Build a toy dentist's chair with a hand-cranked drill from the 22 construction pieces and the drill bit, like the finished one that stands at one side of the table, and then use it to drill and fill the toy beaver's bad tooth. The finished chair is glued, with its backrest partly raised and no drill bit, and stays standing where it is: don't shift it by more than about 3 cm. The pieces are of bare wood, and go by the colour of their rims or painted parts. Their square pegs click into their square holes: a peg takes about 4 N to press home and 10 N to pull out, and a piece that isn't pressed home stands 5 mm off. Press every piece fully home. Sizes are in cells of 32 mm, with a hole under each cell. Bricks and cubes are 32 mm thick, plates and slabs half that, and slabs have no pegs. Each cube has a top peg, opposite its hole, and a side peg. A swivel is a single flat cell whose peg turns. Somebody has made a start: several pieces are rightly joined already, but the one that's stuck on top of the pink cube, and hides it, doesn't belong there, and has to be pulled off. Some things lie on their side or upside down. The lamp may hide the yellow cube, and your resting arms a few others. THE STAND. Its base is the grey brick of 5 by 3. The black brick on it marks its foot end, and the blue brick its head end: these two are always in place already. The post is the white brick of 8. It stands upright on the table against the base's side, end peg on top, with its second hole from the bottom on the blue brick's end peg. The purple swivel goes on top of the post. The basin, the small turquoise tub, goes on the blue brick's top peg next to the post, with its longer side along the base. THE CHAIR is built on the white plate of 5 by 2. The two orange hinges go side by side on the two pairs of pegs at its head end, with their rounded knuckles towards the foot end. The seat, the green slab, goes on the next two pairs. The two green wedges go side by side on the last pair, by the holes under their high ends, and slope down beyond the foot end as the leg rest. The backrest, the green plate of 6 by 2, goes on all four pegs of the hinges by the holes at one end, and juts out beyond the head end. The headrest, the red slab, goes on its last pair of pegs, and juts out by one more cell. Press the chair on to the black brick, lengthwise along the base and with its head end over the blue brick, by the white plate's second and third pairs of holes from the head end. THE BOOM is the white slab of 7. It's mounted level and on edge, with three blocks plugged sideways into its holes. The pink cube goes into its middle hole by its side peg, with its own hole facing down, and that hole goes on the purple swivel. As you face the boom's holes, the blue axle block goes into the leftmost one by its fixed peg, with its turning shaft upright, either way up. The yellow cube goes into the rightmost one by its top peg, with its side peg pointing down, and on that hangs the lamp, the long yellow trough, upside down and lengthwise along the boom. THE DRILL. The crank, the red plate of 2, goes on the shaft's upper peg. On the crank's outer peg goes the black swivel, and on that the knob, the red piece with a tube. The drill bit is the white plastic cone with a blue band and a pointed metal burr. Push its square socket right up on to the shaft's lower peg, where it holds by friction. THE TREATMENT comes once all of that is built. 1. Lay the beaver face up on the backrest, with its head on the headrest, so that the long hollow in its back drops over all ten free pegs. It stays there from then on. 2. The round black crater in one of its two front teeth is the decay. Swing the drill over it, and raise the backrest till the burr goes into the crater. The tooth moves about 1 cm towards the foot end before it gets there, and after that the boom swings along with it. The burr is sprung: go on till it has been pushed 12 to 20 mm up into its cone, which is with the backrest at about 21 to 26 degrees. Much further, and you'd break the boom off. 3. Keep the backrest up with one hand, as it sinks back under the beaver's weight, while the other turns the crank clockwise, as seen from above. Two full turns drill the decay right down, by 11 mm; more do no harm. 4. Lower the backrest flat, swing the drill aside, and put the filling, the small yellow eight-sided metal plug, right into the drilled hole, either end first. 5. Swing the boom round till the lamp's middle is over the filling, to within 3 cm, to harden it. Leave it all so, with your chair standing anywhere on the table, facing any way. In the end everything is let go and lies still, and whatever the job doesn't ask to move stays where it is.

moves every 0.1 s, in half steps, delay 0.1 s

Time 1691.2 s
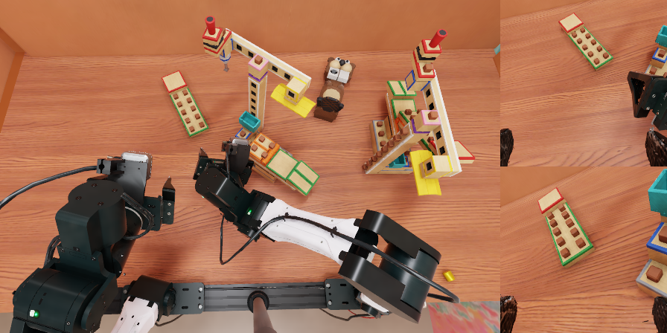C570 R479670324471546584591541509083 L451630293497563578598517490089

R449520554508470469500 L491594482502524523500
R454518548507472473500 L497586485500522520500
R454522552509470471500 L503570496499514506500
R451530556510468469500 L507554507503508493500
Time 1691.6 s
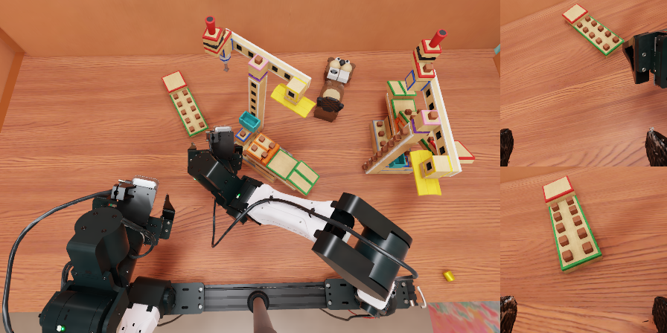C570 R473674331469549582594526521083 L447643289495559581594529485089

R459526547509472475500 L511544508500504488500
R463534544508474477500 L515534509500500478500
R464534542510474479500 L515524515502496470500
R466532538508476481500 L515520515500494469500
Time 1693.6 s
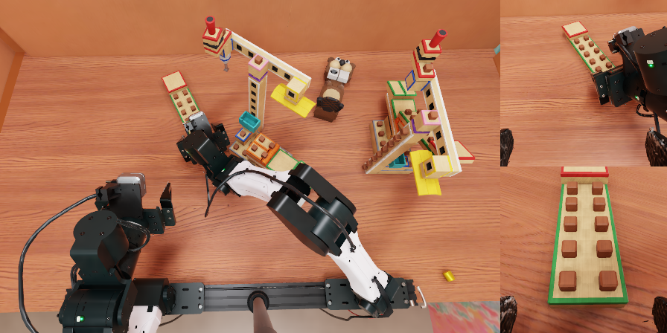C570 R463690348463551578590498544083 L447645295500550587600502499089

R493500507 L511526504493504495500
R493500507 L509526504491504494500
R493502507 L508524501491504494500
R493500507 L510524502493504495500
R495500507 L510524502493504495500
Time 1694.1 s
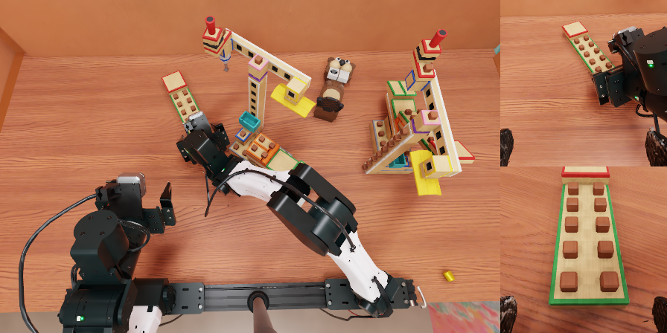C570 R463690348462551578589498545083 L447645295500550587600502499089

R495500507 L510524502493504495500
R495500507 L510524502493504495500
R495500507 L510524502493504495500
R495500507 L510524502493504495500
R495500505 L510524502493504497500
R497500504 L510520502493504497500
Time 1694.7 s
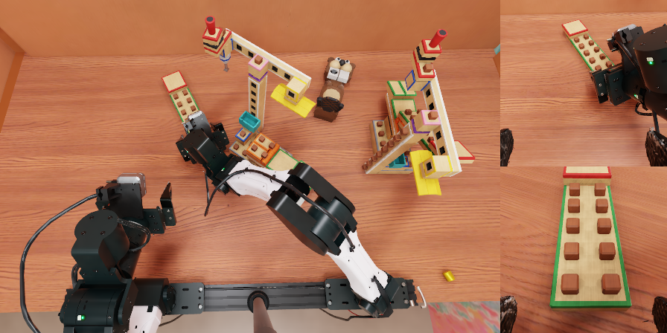C570 R462690349462550577589498545083 L448646295500551586600501499089

R497500504 L507512503494504497500
R497500504 L507512503494504497500
R497500504 L507510503496504497500
R497500504 L508508501
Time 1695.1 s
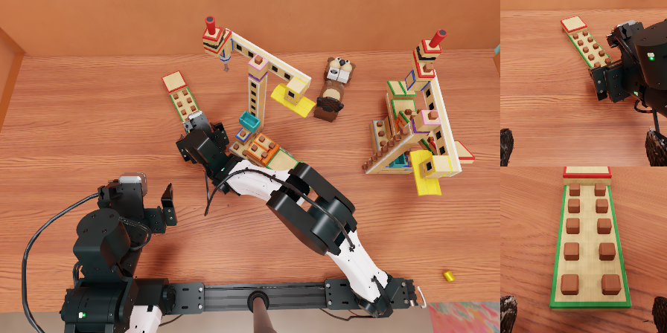C570 R462690349462550577589498545083 L448647295501552586600501499089

R497500504 L506510501
L506508501
L506508501
L506508501
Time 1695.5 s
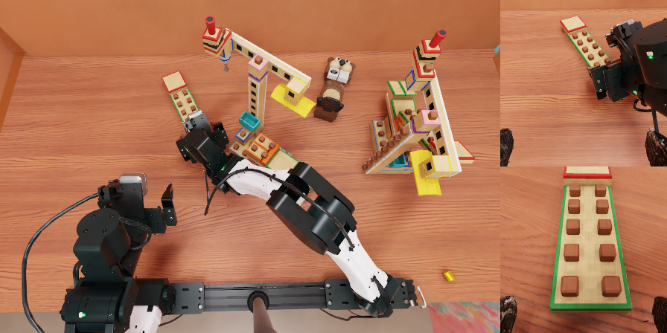C570 R462690349461550577589498546083 L448647295501552586600500499089

L506508501
R496510520500498502500 L506508501
R493520535 L506508501
R496520532 L506508501
R493522527 L506508501
R486516522 L506508501
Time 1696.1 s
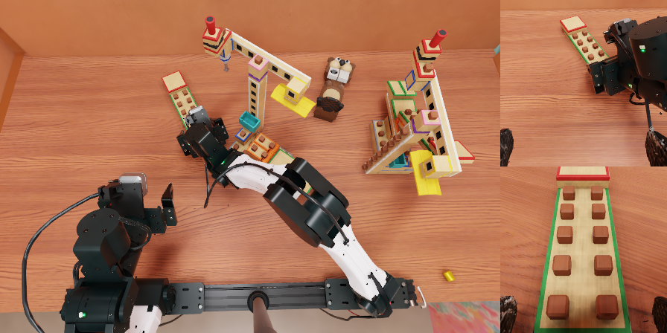C570 R461693355461550577589499545083 L448647295501552586600500499089

R485512515 L506508501
R492516513 L504508503
R493518513 L502504502
R493516513
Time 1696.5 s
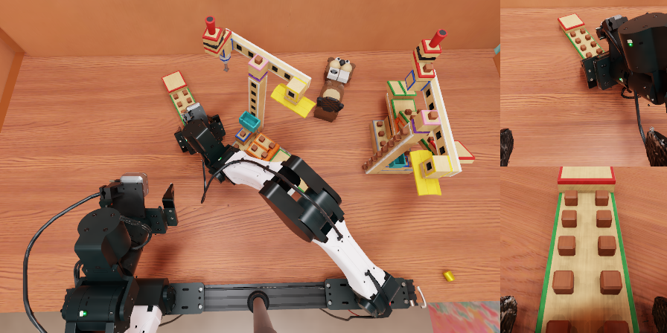C570 R459694358460549577589500546083 L448648295502552585600500498089

R495516513
R496512509
R497512507
R497512507
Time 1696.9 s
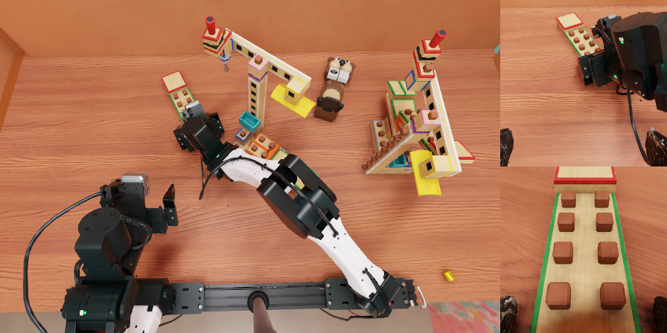C570 R458696360460549578589500546083 L449648295503553585600499497089

R497512507
R499512504
R502508500
R502506498
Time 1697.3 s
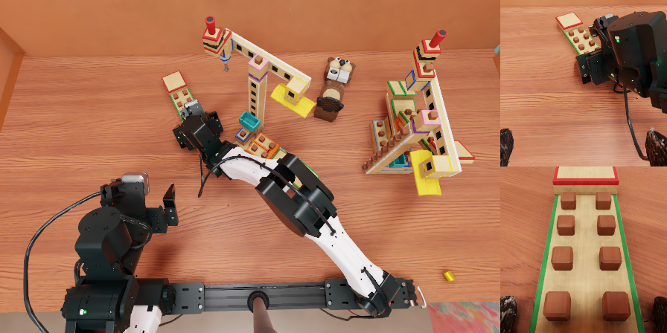C570 R457697362460549578589500546083 L449648295503553585600499497089

R500506498
R500506498
R503506496
R503508496
R503508496
R503508496
R503508496
R503508496
R503506496
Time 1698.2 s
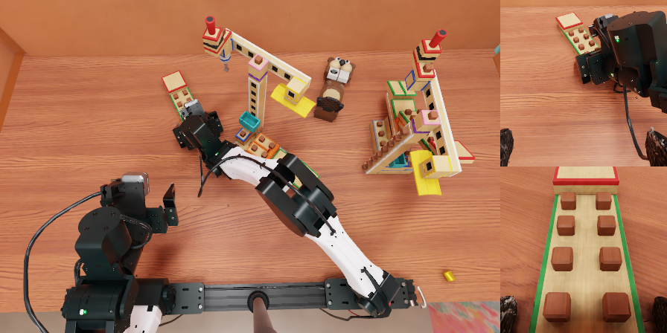C570 R457697362460549577589499546083 L449648295503553585600499497089

R502504498
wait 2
R500504498
hold
R500502498498500500460
R500502498498500500460
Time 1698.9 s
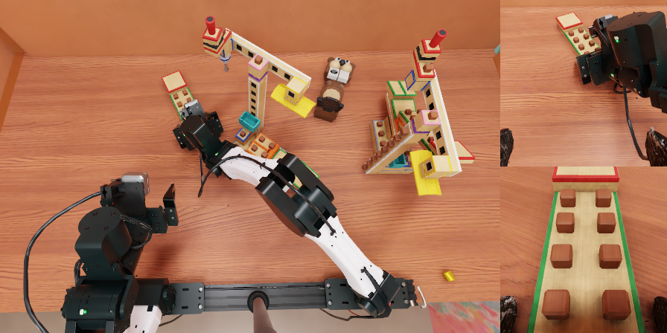C570 R457697362460550577589499546073 L449648295503553585600499497089

R500500500500500500460
R500502498500500500460
R500502498500500500460
hold
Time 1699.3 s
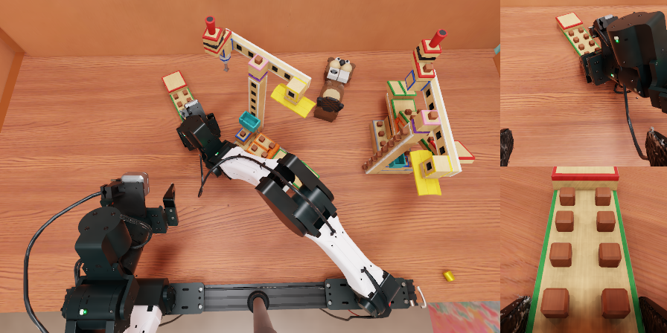C570 R457697362461550577589499546063 L449648295503553585600499497089

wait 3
R498482502502500502490
R495464503503500505490
R500444500
R505422497
R521392486503498505490
R535364478503496505490
R548340470507496507490
R533354486512498510490
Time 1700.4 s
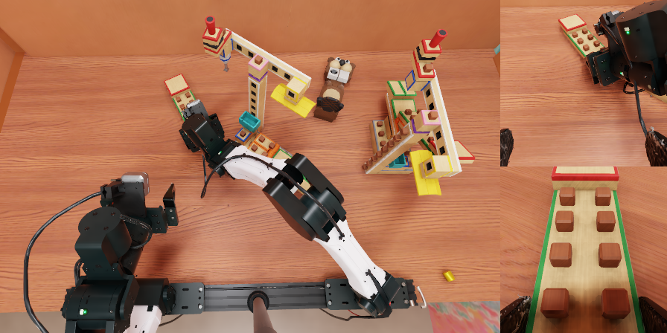C570 R461692358461555574588498548063 L449648295503553585600499497089

R539354479512496510490
R552372461507494507490
R570374444505494505490
R574362441509494508490
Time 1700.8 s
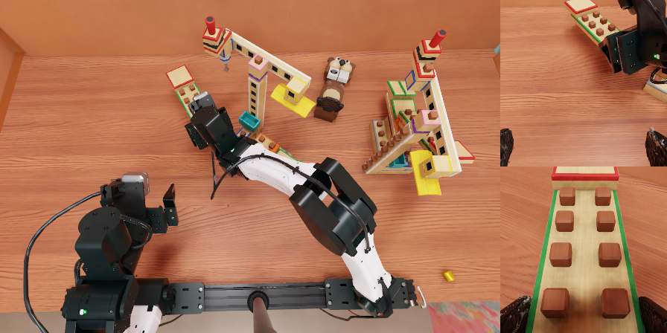C570 R469678353459554573587499550063 L449648295503553585600499497089

R577362435510494510490
R573382438509492508490
R570408440507492505490
R561430448505492505490
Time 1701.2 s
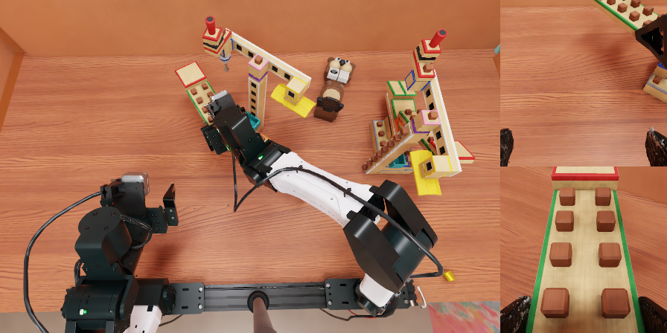C570 R481662343456552573585499552063 L449648295503553585600499497089

R564452451504482503490
R570460454504472503490
R571474458506462503490
R556480462507458503490
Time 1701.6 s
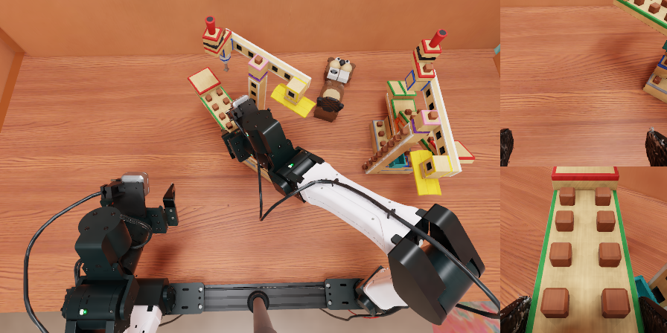C570 R494659337451554569582499558063 L449648295503553585600499497089

R531482465507460503490
R517482463507462505490
R513478464509466506490
R514476466511470508490
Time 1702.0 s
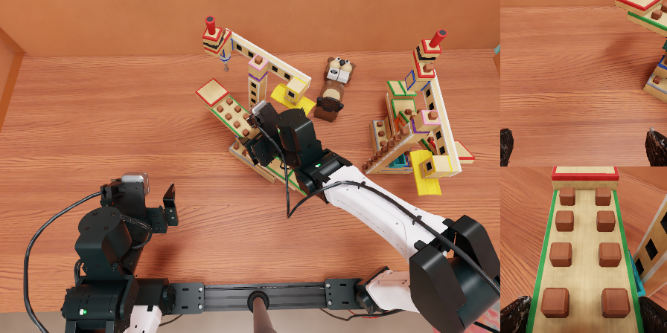C570 R502662333442555560571500570063 L449648295503553585600499497089

R511474472511474508490
R504472476509480508490
R500474480509486508490
R499478482509488508490
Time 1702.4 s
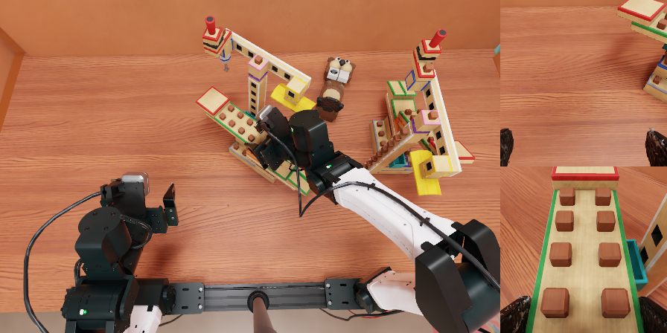C570 R504663331436554554564500577063 L449648295503553585600499497089

R503482484509490506490
R505480487509492506490
R502480488509494506490
R500484488507494505490
